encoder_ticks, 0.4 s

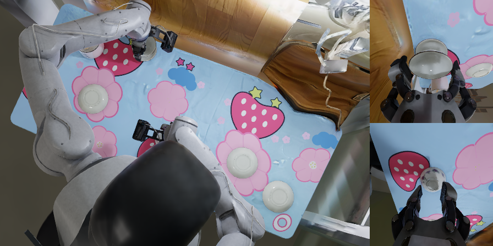R joints -40 -91 6 -84 -48 -37 77, 208 153 64, -14 24 -96, 87 50 0, 47. L joints 35 -24 -18 -78 38 -43 -53, 375 456 70, 0 -1 -100, -87 -50 0, 99. Camera 149 -18 1470, 10 11 -99, 74 -67 0
1591,1018,2117,1088,1500,1632,2929,47,2441,1772,1848,1156,2477,1563,1446,99

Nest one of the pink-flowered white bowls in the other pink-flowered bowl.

1605,1018,2105,1089,1505,1637,2923,47,2437,1772,1856,1156,2477,1563,1448,80
